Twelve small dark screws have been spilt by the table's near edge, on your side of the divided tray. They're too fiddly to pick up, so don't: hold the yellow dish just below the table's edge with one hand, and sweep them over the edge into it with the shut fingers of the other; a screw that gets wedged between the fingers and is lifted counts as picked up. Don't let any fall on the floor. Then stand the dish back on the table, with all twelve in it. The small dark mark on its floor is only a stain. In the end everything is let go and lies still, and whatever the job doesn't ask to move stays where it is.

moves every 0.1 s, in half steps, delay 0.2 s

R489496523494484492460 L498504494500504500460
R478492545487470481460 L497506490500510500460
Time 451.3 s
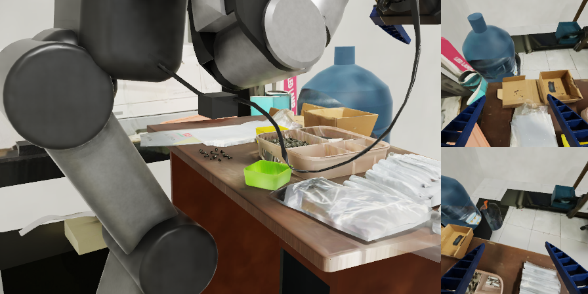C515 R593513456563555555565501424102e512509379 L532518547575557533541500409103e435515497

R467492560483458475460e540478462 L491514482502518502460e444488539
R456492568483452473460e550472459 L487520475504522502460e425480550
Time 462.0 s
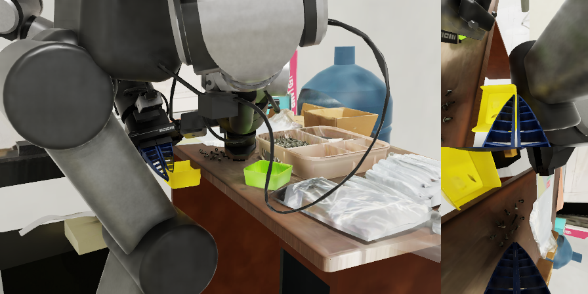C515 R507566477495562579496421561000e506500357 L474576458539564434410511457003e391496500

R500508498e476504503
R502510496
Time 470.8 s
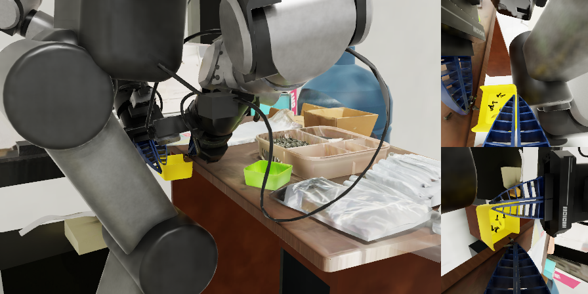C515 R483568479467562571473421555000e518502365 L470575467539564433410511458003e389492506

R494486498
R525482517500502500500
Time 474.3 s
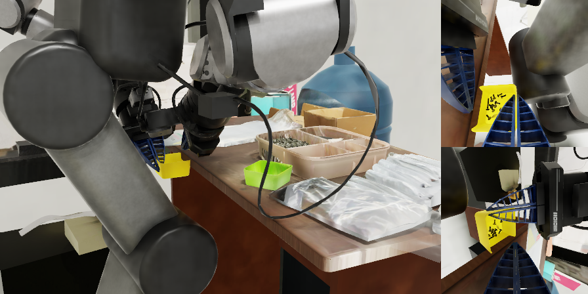C515 R482565481467562571475422557000e516503366 L468575470538564433410511459003e389491507

R606442461494498492500
R603446449494494494500
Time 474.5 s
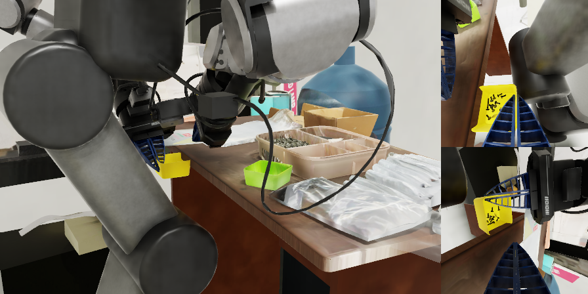C515 R489560479468563571476422558000e521500364 L468575470538564433410511459003e389491507

R582464456494494494500
R561474473496496492500
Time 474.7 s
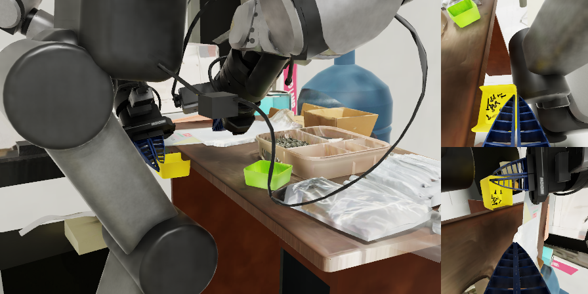C515 R499554475468565569475424560000e530493360 L468575470538564433410511459003e389491507

R527486487
R510494499
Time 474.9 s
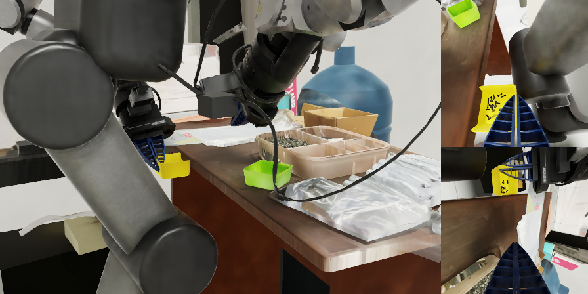C515 R507551471468567567473426561000e537486358 L468575470538564433410511459003e389491507

hold
hold
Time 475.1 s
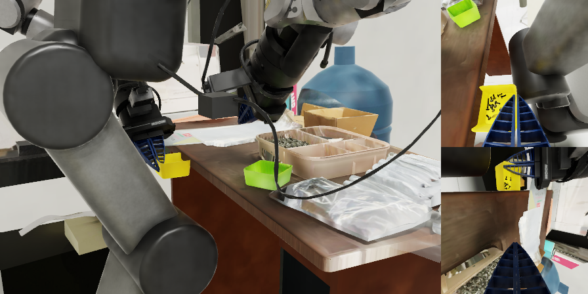C515 R509550470469568567471426561000e539483357 L468575470538564433410511459003e389491507

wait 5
L498486498
L496472494
L499450488
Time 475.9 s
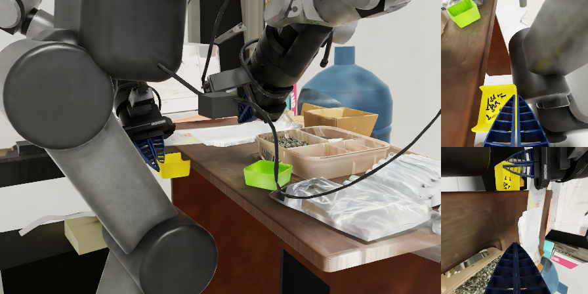C515 R509549470469567567471426561000e539483357 L468575470538564433410511459003e389491507

L501434484
L528444495
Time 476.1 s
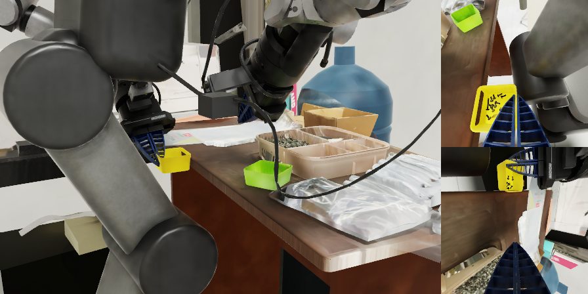C515 R509549470469567567471426561000e539483357 L468571470538564433410511459003e387489508

L554462507
L577484520
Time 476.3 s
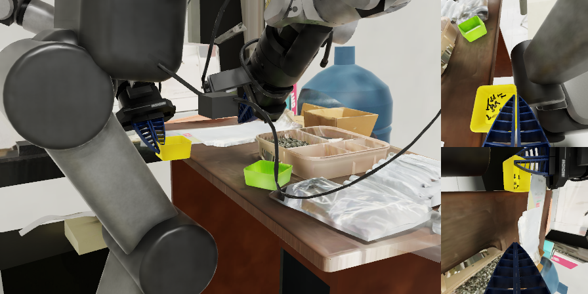C515 R509549470469567567471426561000e539483357 L470564468538564433410510458003e386487509

L583500522
L569508520
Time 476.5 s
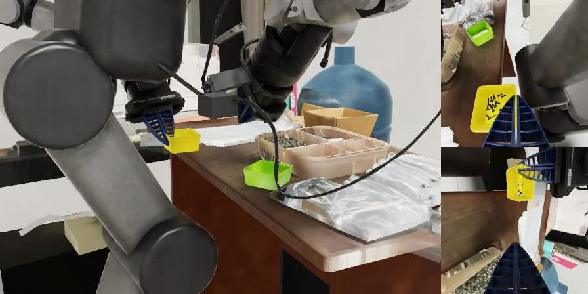C515 R509549470469567567471426561000e539483357 L476561470538564433410510458003e389490511

L553510515
L530514508
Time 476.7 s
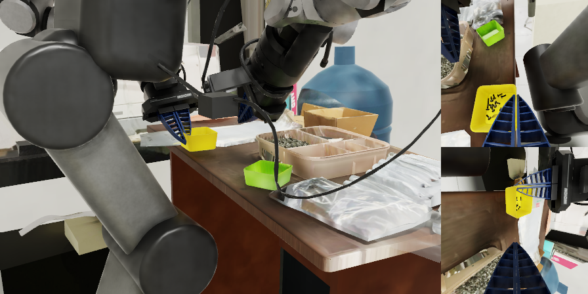C515 R509549470469567567471426561000e539483357 L484561472538564433410511459003e395494513

L514514503
L504514500
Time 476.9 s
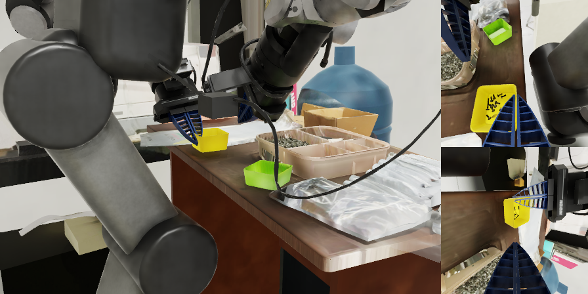C515 R509549470469567567471426561000e539483357 L488563473538564433410511459003e399497515

L502514500
L502508498
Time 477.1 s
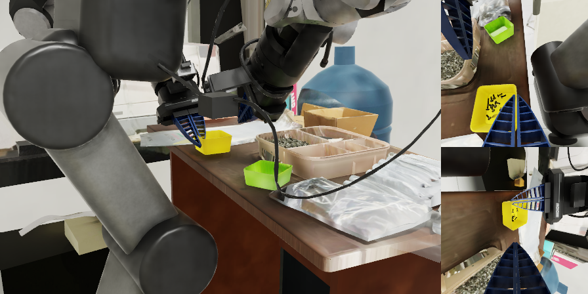C515 R509549470469567567471426561000e539483357 L489564474538564433410511459003e400498515

hold
hold
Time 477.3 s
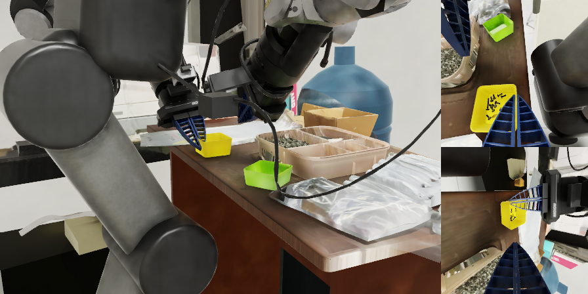C515 R509549470469567567471426561000e539483357 L489565474538564433409511459003e401498514

hold
hold
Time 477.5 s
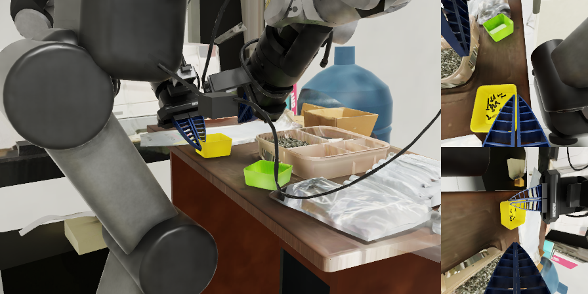C515 R509549470469567567471426561000e539483357 L489565474538564433409511459003e401498514

R500500500500500500526 L500500500500500500524
R500500500500500500526 L500500500500500502524
R500500500500500500517 L500500500500500502517
hold
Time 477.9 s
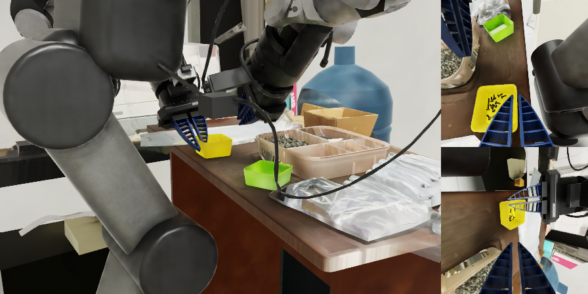C515 R509549470469567567471426561016e539483357 L489565474538564433410511459016e401498514

hold
hold
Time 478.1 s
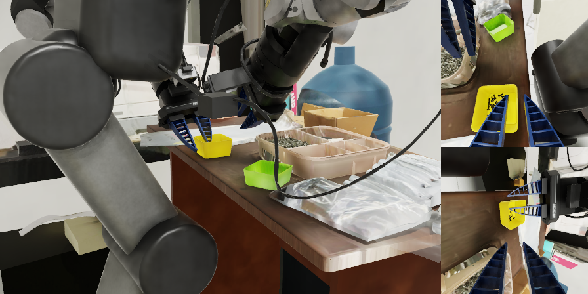C515 R509549470469567567471426561025e539483357 L490565474538564433410510459025e401499514

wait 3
L498484504
L495470510
L487454527
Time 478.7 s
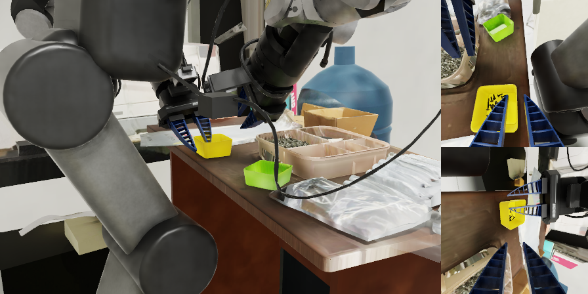C515 R509549470469567567471426561025e539483357 L489565474538564433409510459025e401498515

L476446539
L469444552
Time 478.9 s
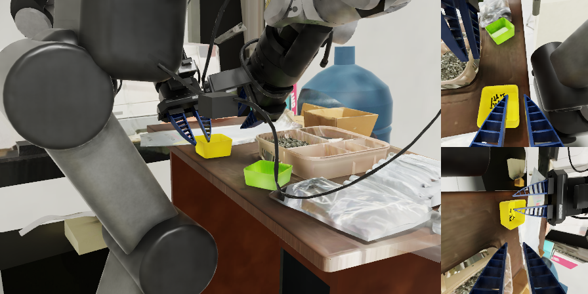C515 R509549470469567567471426561025e539483357 L489561475537564433409510459025e400496516

L465442558
L474458547
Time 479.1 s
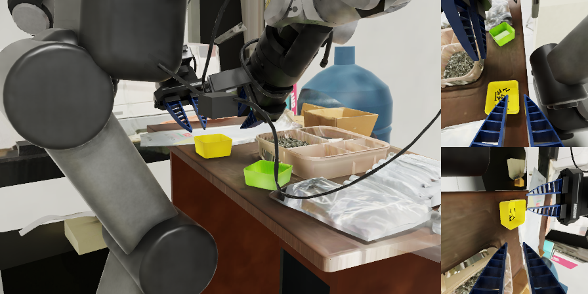C515 R509549470469567567471426561025e539483357 L486555480538564433409510459025e397492519

L482474531
L491488514
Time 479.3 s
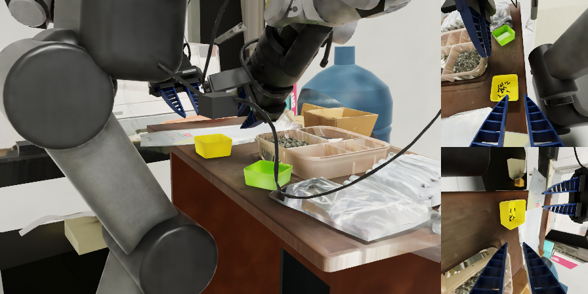C515 R509549470469567567471426561025e539483357 L483549485538564433409510459025e394488522

L496496504
L498500500
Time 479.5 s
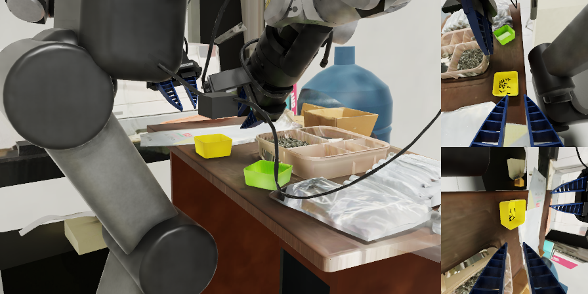C515 R509549470469567567471426561025e539483357 L482547488538564433409510459025e393485523

hold
hold
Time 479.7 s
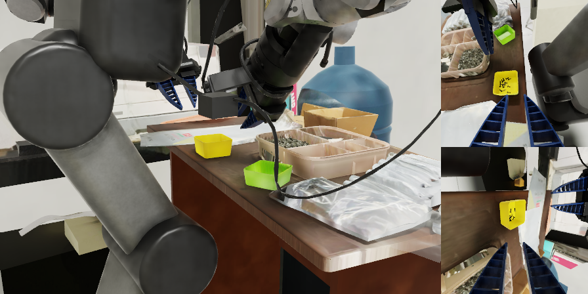C515 R509549470469567567471426561025e539483357 L481547488538564433409510459025e393485523

hold
hold
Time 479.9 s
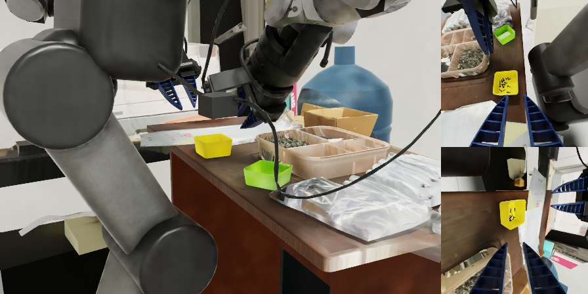C515 R509549470469567567471426561025e539483357 L481547488538564433409510459025e393485523

hold
hold
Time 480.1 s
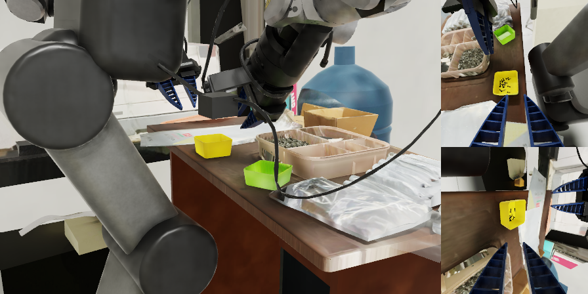C515 R509549470469567567471426561025e539483357 L481547488538564433409510459025e393485523

hold
hold
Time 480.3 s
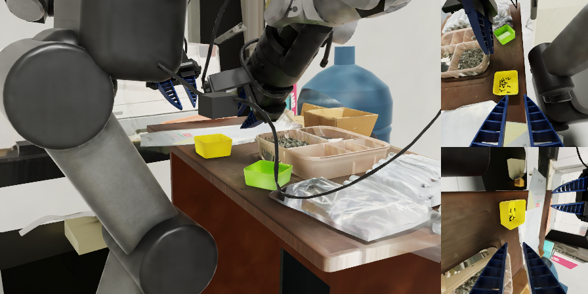C515 R509549470469567567471426561025e539483357 L481547488538564433409510459025e393485523

hold
hold
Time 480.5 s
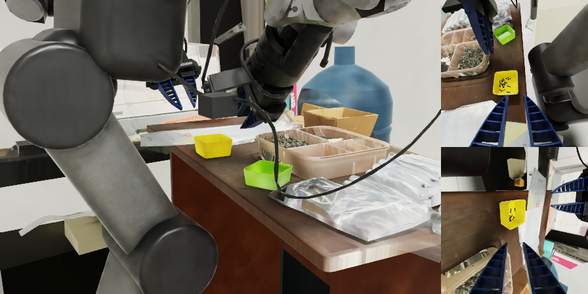C515 R509549470469567567471426561025e539483357 L481547488538564433409510459025e393485523

hold
hold
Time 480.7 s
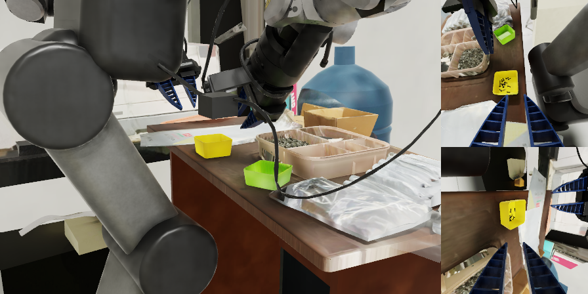C515 R509549470469567567471426561025e539483357 L481547488538564433409510459025e393485523

done
